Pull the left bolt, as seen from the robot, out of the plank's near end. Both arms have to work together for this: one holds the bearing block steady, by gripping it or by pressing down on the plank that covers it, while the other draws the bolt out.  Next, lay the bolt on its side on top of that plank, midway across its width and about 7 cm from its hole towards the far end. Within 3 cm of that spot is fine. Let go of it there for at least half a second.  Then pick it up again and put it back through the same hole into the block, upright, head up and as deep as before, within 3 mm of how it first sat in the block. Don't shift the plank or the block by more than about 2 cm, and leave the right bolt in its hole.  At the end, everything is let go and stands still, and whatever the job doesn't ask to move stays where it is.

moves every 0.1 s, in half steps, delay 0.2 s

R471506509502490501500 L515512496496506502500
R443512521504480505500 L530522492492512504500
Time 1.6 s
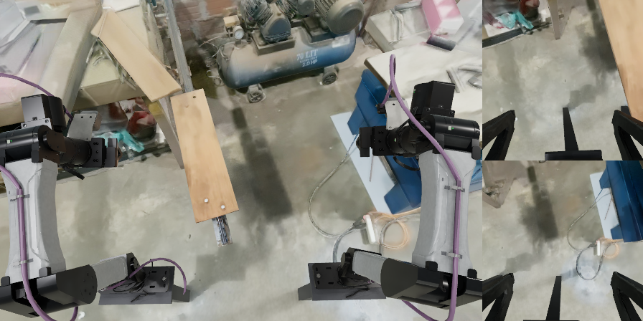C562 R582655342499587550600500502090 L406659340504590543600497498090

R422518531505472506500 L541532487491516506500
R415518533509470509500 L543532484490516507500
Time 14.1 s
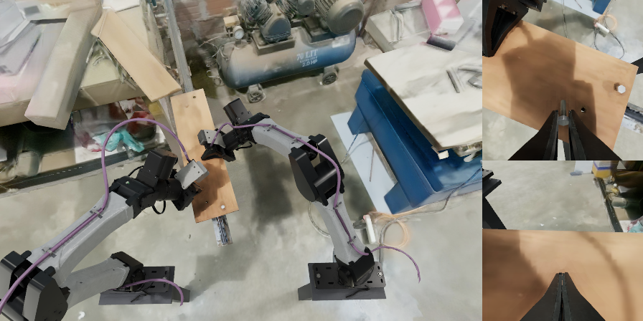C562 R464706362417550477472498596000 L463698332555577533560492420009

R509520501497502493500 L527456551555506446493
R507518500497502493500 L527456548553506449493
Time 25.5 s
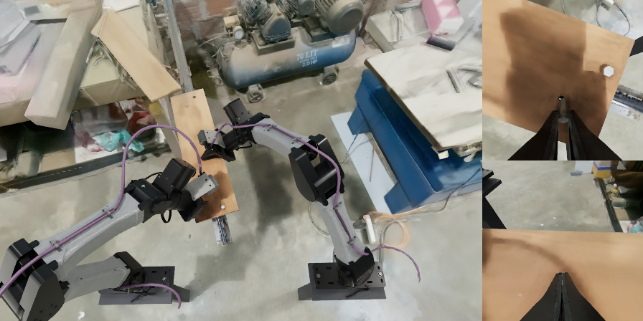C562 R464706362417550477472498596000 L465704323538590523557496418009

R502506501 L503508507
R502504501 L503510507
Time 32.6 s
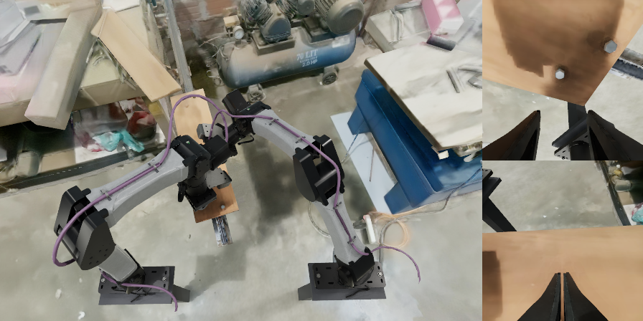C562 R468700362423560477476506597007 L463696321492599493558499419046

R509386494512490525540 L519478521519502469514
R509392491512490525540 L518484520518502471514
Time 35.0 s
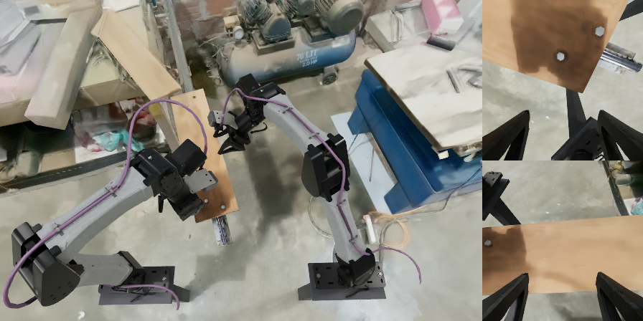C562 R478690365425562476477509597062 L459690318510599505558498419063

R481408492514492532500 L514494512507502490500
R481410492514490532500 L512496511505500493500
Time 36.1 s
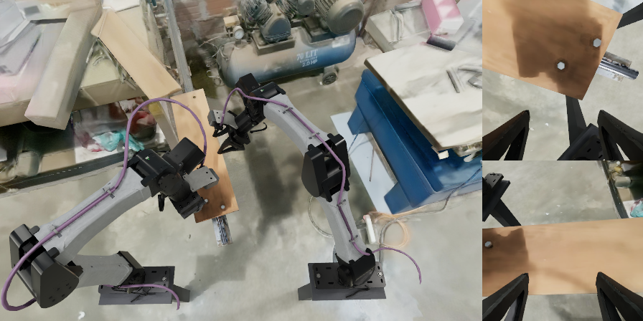C562 R477689365424561476476509597062 L460689320514599507557498418063

R485410494514492529500 L507496507
R485410494514492529500 L505496506
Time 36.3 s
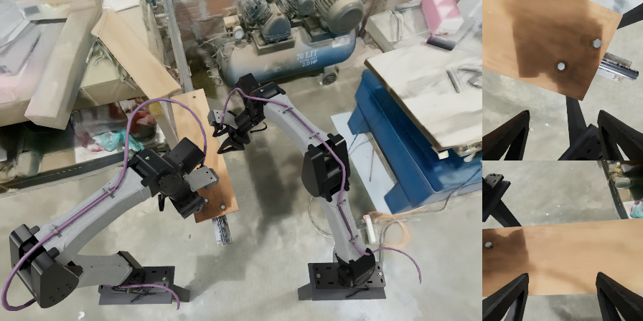C562 R477689365424561476476508597062 L460689320515599508557498418063

R485410494514492529500 L505496506
R485412494514492529500 L505496506
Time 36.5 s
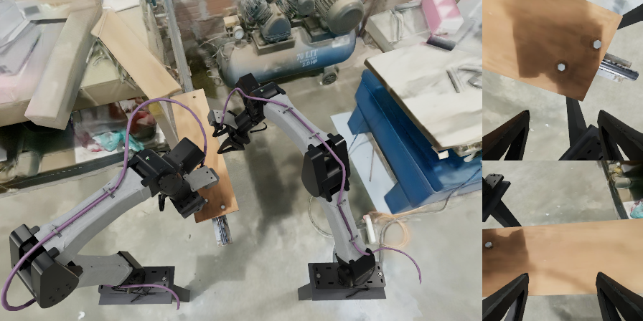C562 R477689365424561476476508597062 L461689320515599508557498418063

R485412494514492529500 L505496506
R486418492512494525500 L505496506
R487430494509494521500 L505496506
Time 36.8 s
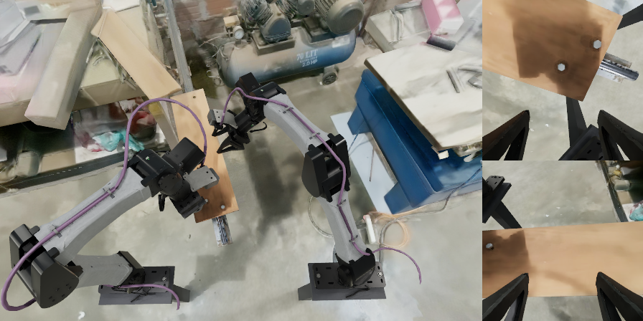C562 R477687365423559477475506597062 L461689320515599508557498418063

R489440495508494520500 L504496505
R490442493506494519500 L502498504
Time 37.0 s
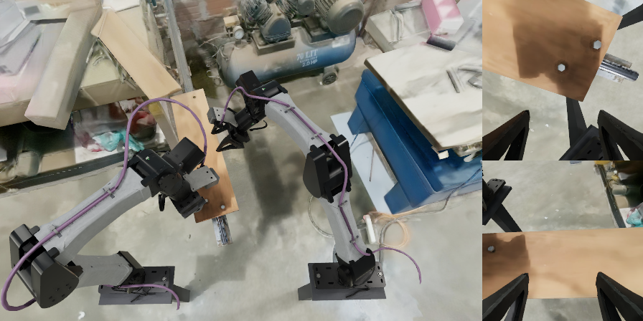C562 R477685365422559477475505597062 L461689320515598508557498418063

R490444493506494519500
R490442493506494519500
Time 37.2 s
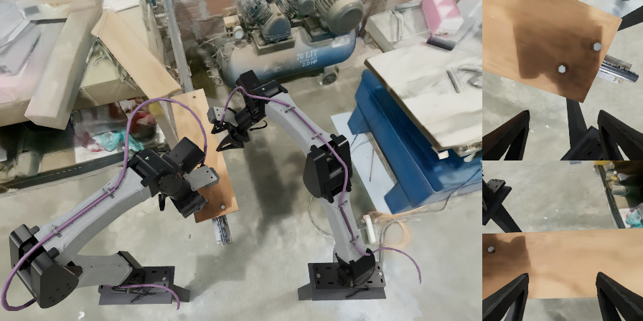C562 R477685365422558477475505597062 L461689320516598509557498418063

R489444492506494519500
R489444495506494519500
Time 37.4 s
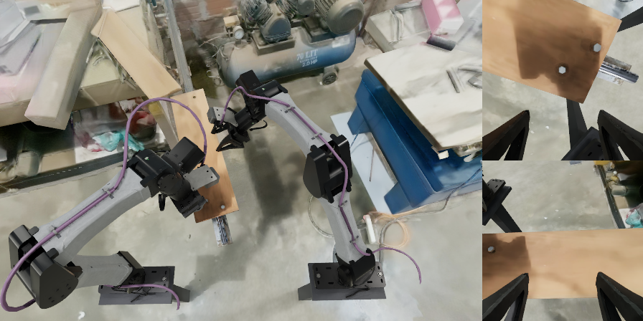C562 R477685365422558477475505597062 L461689321516598509557498418063

R490444493506494519500
R490444493506494519500
R490444493506494519500
R490444493506494519500
R490444493506494519500
R490444493506494519500
R490444493506494519500
R490448493507496517500
R492456497507496515500
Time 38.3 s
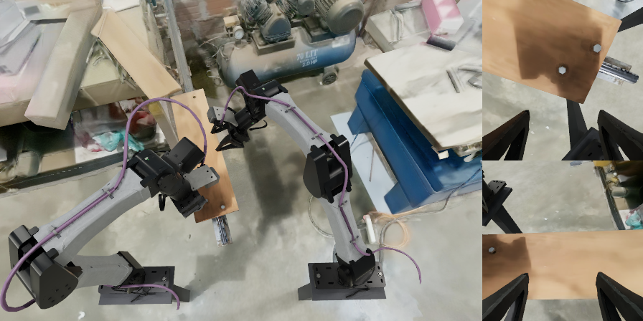C562 R476684365421557477474504597062 L461689321516598509557498418063

R494474498503498510500
R496494499
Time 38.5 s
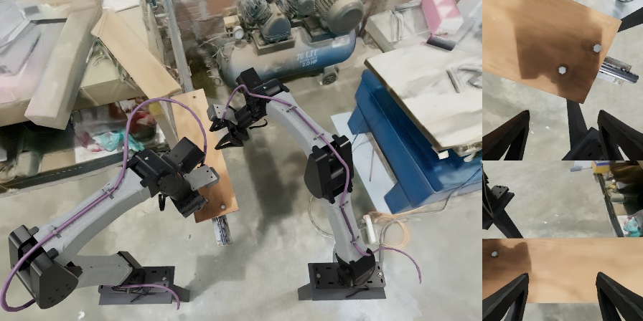C562 R476680364419555477474501596062 L461689321516598509557498418063

R497504500
R497504500
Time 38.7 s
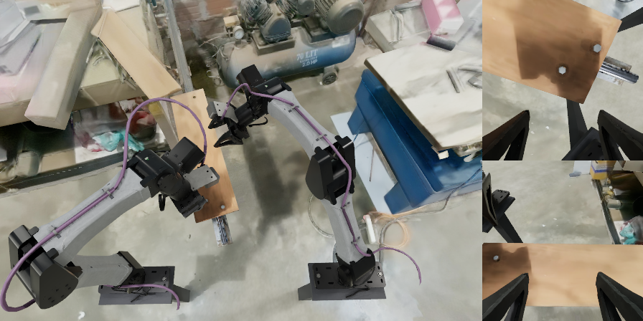C562 R475677364418553478473499596062 L461689321516598509557498418063

R497506500
R497506500
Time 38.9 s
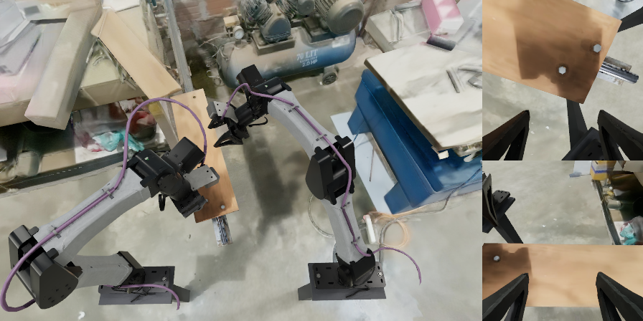C562 R475677364418553477473499596062 L461689321516598509557498418063

R499506502
R499506502
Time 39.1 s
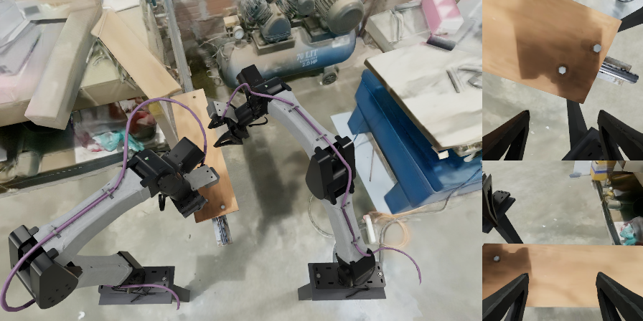C562 R475677364418553477473499596062 L461689321516598509557498418063

R499506502
R499506502
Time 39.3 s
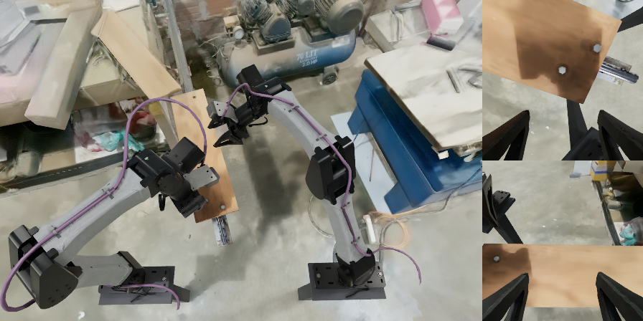C562 R475677364418552477473499596062 L461689321516598509557498418063

R499506502
R499506502
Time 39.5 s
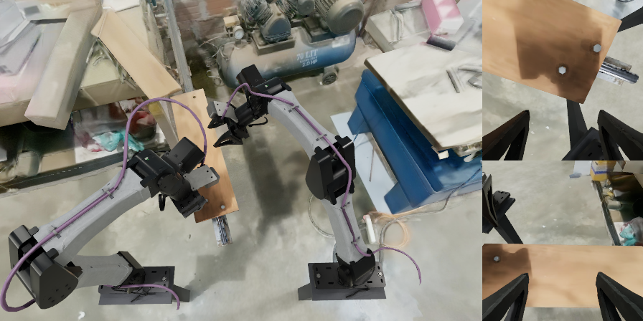C562 R475677364418552477473499596062 L461689321516598509557498418063

R499506502
R499506502
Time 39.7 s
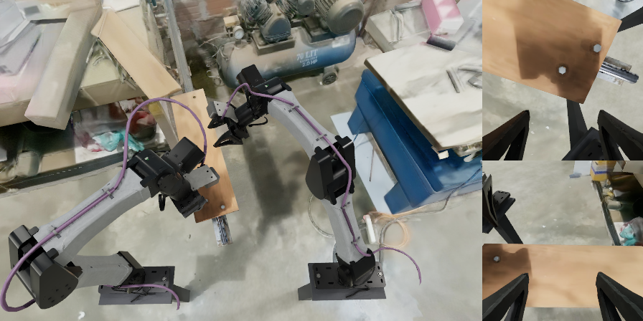C562 R475677364418552477473499596062 L461689321516598509557498418063

R499508502
R500508500
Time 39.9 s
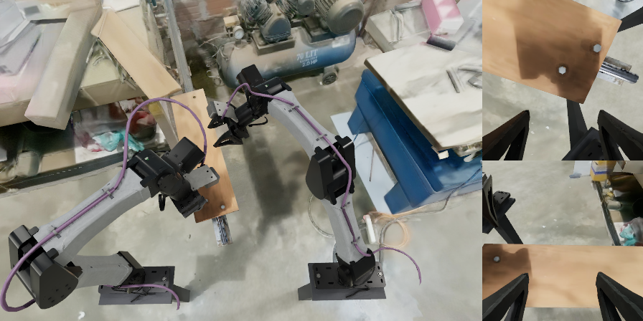C562 R475677364418552477473499596062 L461689321516598509557498418063

R500508500
R500508500
R500508500
done
